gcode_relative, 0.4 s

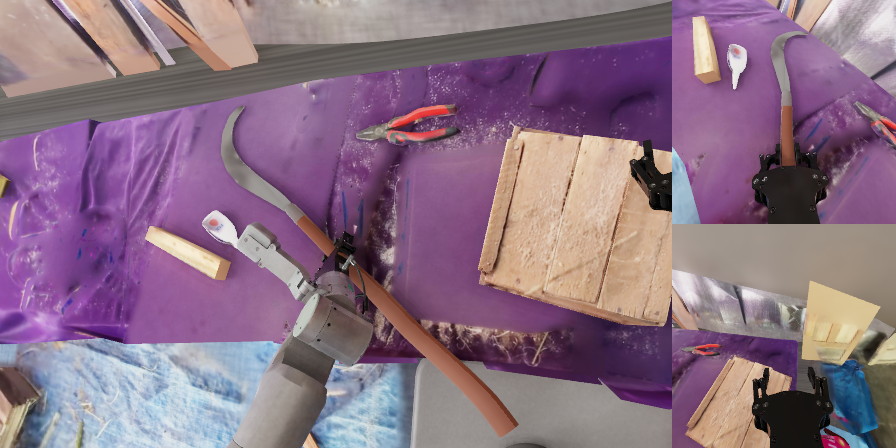R 472 -223 216, 82 11 -57, 14 -99 0, 70. L 376 271 19, 44 47 -77, 80 -59 9, 27. Camera 302 -195 849, 13 49 -86, 8 -87 -48

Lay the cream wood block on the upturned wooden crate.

T2 G91 G1 X1.1 Y0.4 Z0.8 A-0.1 B-0.1 C0.1 S45.9
